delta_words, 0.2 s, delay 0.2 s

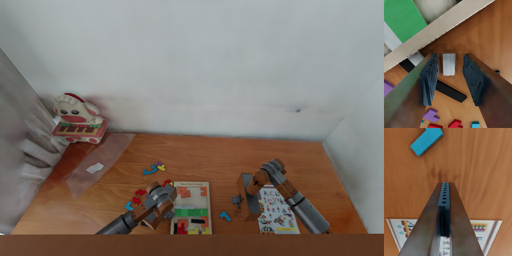R 210 829 267, -3 100 1, 0 -1 100, 0. L -124 862 242, 0 100 0, -51 0 -86, 27. Base. Camera 885, 0 75 66, 100 0 0

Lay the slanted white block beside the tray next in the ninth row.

R right 0 L right 2 down 7 near 2 tipaway 0 close 1 B500500500
